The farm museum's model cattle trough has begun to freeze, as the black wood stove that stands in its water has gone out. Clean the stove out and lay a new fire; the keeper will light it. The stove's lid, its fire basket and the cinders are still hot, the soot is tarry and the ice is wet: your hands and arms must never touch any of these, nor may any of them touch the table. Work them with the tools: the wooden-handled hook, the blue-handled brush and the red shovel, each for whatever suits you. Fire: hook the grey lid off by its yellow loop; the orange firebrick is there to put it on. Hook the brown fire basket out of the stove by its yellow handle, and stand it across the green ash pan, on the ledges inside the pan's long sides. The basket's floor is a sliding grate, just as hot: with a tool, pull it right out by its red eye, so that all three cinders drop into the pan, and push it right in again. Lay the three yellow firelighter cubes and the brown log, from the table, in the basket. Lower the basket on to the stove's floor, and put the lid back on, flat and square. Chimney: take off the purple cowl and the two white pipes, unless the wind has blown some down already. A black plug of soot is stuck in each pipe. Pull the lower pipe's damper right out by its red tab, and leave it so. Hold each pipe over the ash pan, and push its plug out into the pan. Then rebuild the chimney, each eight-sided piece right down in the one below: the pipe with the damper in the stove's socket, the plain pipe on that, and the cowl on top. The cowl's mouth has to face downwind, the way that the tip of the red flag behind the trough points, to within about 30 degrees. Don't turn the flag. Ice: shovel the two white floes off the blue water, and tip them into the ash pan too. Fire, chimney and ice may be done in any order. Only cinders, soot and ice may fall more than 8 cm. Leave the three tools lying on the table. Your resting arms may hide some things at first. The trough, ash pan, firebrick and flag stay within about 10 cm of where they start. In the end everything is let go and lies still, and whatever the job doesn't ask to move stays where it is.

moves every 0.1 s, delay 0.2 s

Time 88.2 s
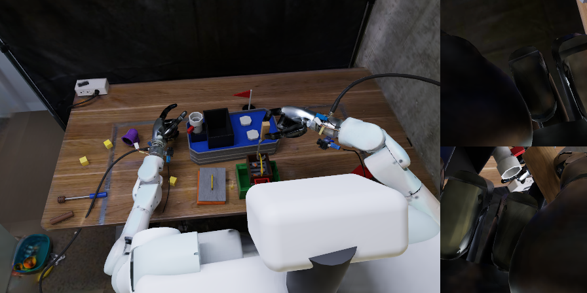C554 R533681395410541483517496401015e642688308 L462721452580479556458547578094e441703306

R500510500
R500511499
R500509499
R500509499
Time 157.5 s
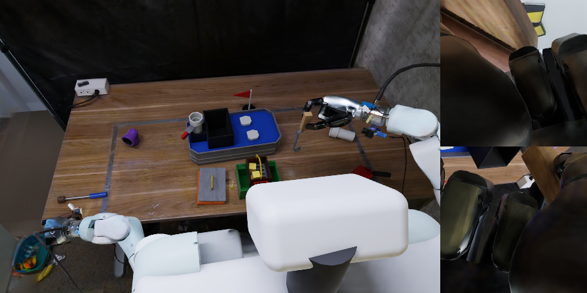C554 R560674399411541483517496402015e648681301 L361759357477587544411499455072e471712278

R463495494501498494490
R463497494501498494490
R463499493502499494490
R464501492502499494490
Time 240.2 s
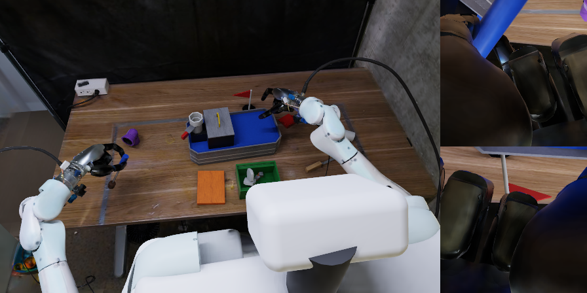C554 R538714451432572514485505401076e619694340 L423707389567568529461500592015e430693263

R480491499500491498500 L517486501502498490490
R480490500501491498500 L518486502502498490490
R472491498500488498500 L523478503504497486490
R478493499500491499500 L518485502503498490490
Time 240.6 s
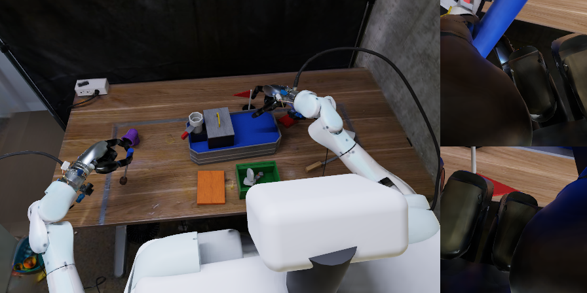C554 R531712450432574505498505400076e618691345 L429701391576556533458503591015e433695261

R478491500501491499500 L519485502503498490490
R471492498501488498500 L524479503504497485490
R477493499500491498500 L520486501503499490490
R476493499500491498500 L520487502503498490490
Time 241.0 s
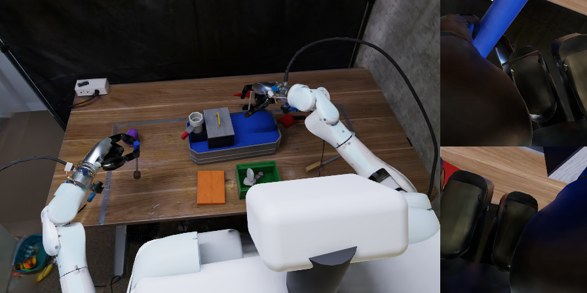C554 R519709448435575493516505401076e615687351 L438693392584538539455506589015e440699259

R470493498500487498500 L524480504504497485490
R476494498501490499500 L521487501503499490490
R477494501501491499500 L509496500
R469496498500488498500
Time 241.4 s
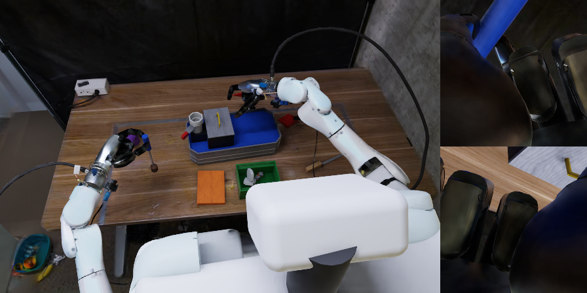C554 R511707447438577485528504404076e610684357 L445688393587524543454509588015e446702257

R462495497500485497500
R461495498501484497500e474476526
R476496500501491498500
R480498501501492498500
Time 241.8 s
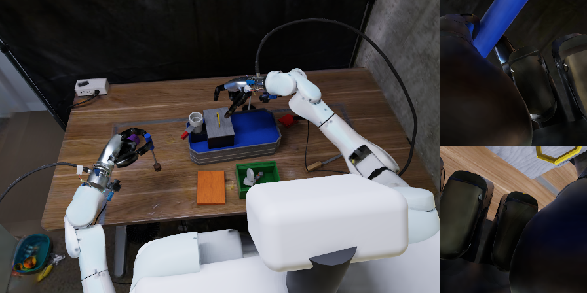C554 R497707445445579472548502412076e603678365 L445688393587524543454509588015e447702257

R478501500500491499500
R476501499500491499500
R485498500500495499500
R487499500500496499500
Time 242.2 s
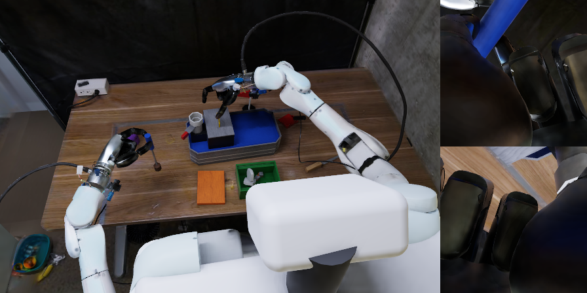C554 R490708444450580466557501418077e596673370 L445687393587524543454509588015e447702257

R487502500501495499500
R487503499501495499500
R490501500500496499500
R491501500500496499500
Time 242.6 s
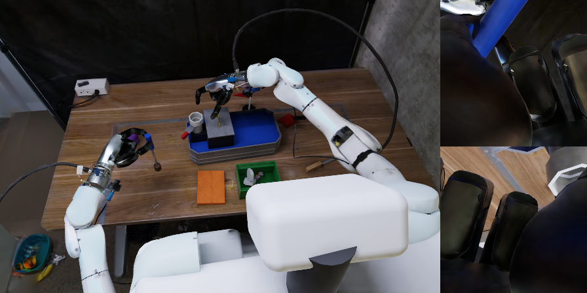C554 R486709444453580463562501422077e591669372 L445688393587524543454509588015e447702257

R491500500500497500500
R491501500500497500500
R491501499500497499500
R493500500
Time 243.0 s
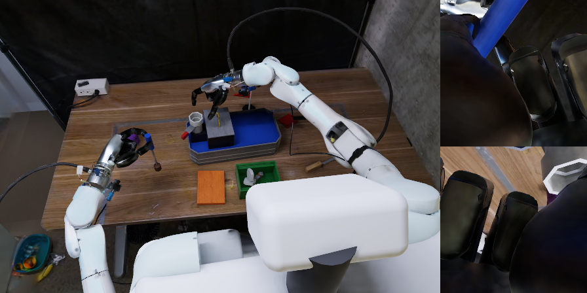C554 R483710444455581461566500425077e587667374 L445688393587524543454509588015e447702257

R496499500
hold
hold
hold
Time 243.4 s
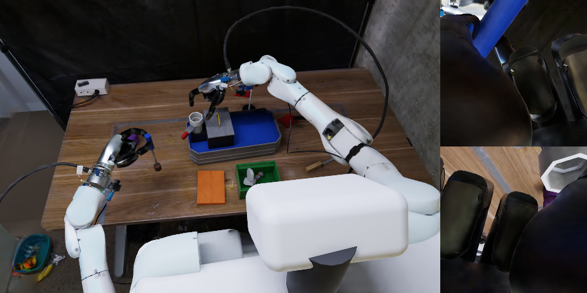C554 R482710444456581461567500425076e585666374 L445688393587524543454509588015e447702257

R495505497501499500495
R492509495501499500495
R492512493
R494511494
R496509495
R496508496
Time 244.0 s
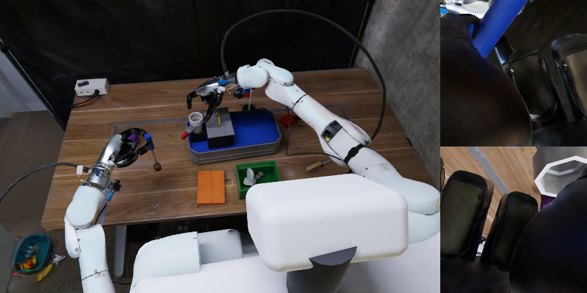C554 R480713442456581461567500426074e584667373 L445688393587524543454509588015e447702257

R496508496
R496508496
R496508496
R497505497
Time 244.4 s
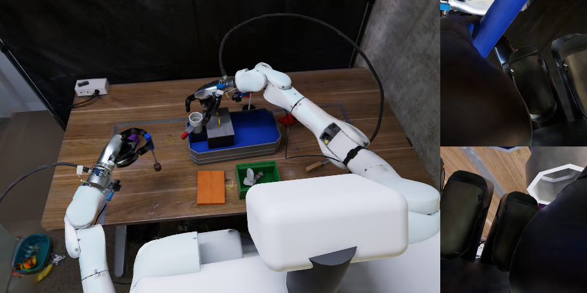C554 R479715441456581461567500426074e584668373 L445688393587524543454509588015e447702257

R498503498500500500460
R499501499500500500460
R499501499500500500460
R499501499500500500460
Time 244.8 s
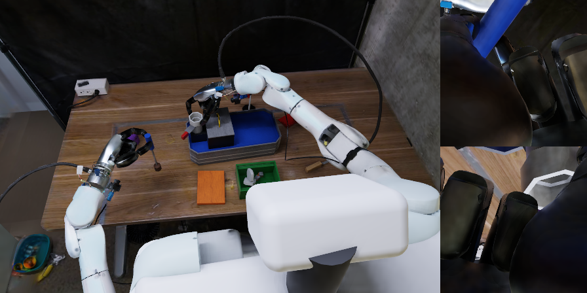C554 R478716440456581461567500426048e584669373 L445688393587524543454509588015e447702257

R499501499500500500460
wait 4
R501493499
R503485499
R502476499
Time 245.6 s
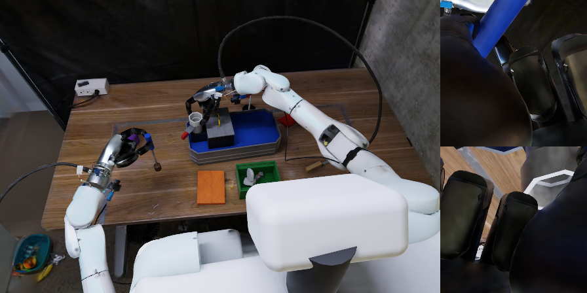C554 R478715440456581461567500426048e584669373 L445688393587524543454509588015e447702257

R502472500
R501480500
R500490502
R501497502
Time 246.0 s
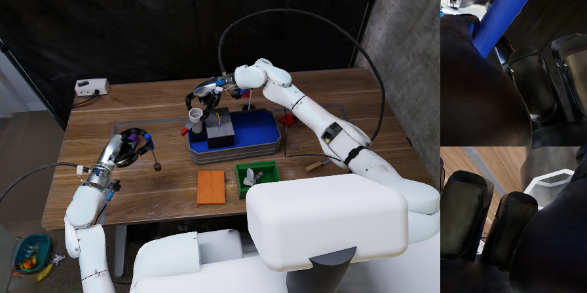C554 R478708439456581461567500426049e585668373 L445688393587524543454509588015e447702257

R501498502
R501498502
R501498501
R501497501
R501498501
R501498501
R501498501
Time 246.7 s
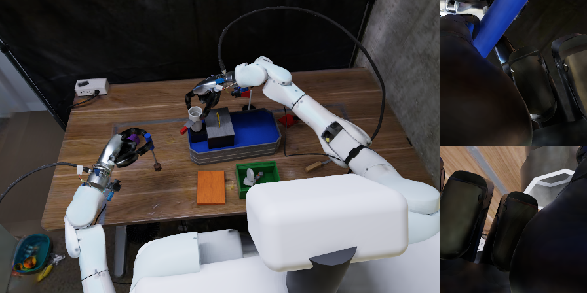C554 R478708439457581461567500426049e585667373 L445688393587524543454509588015e447702257

R501498502
R501498502
R501498501
R500498501
R500498501
R501498501
R501498501
R500498501
R501498501
R501498501
R501498501
R501498501
R501498501
R500498501
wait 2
R504489495500503500490
R508479489500506500490
R513477481500508501490
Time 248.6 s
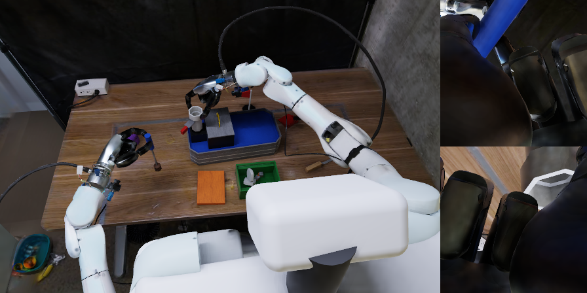C554 R479706439456581461566500425048e588669372 L445687393587524543454509588015e447702257

R518482476500511500490
R513492483500507500490
R514495482500506501490
R521495480500510500490
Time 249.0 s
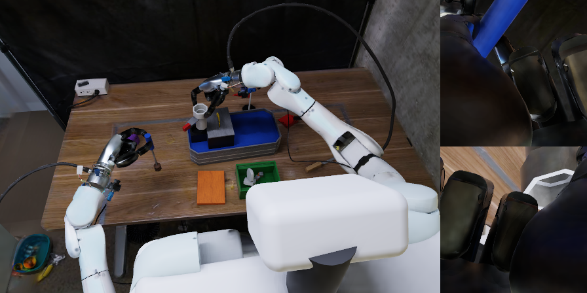C554 R485698431451581467555500416048e597676368 L445687393587524543454509588015e447702257

R526496477500511500490 L514495501
R527499476499510500490 L528491502
R529504478499511500490 L537489501
R529506479500511500490 L537490501
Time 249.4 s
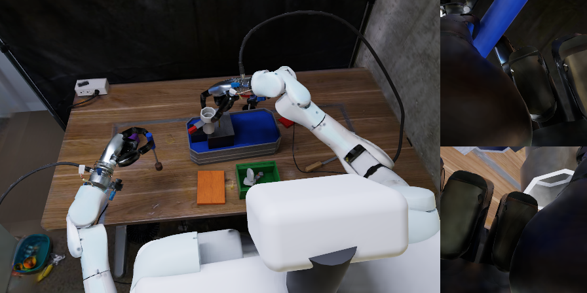C554 R495696424446580475541499409048e605681361 L451685394586524544453509588015e449702256

R529510480500511500490 L538490501501501500490
R529512481499512500490 L538490500
R529514481499512500490 L538491500
R528515481499511500490e523504481 L538492501
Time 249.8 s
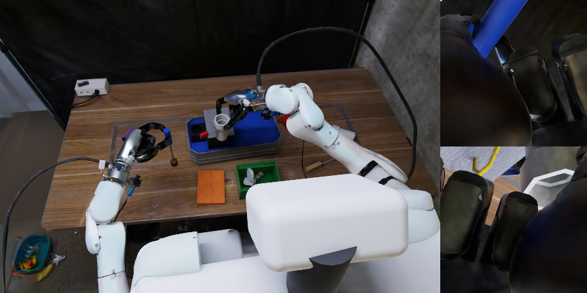C554 R507698417442580485525499403048e614686353 L465681395586525544453508588015e453703254

R529516482499511499490e523502482 L539492501501501500490
R530517484499512499490 L539492500
R528518483499511500490 L540493500
R527520482499511499490 L540493500
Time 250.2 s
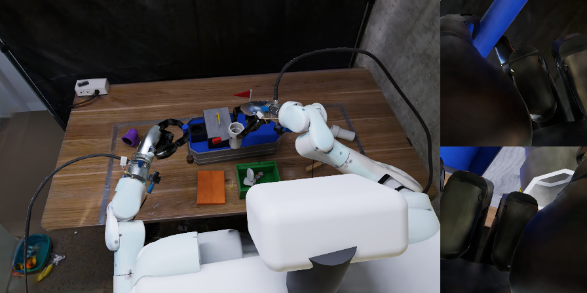C554 R519703412440580495507499400048e622688346 L479679396586525544453506588015e456704253

R527520483499510499490 L540493500
R526520482498509500490 L540494499501501500490e501501502
R528520484499507500490 L540494500e500501503
R529519484499505499490 L541495499
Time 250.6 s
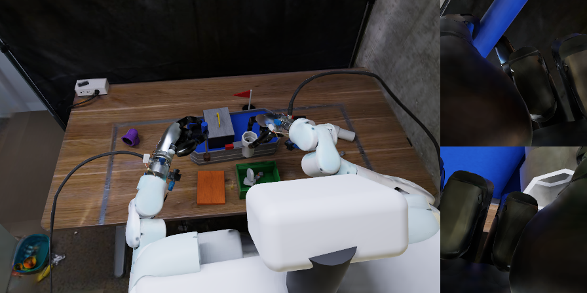C554 R530709406440580503493498400048e628690336 L493677396586525545452505588015e458704254

R530519484e519507454 L541495499
R530518484e519506448 L542495499
R531519483 L542495500501502499490
R532520483 L542495500
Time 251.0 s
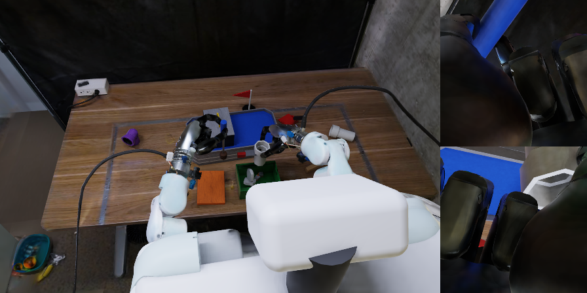C554 R539714402440580504490498400048e635690324 L506676397585525545452505587015e460706257

R521513489 L542497499
R510508494 L542497499501502500490
R501502498 L542497500
L541499500
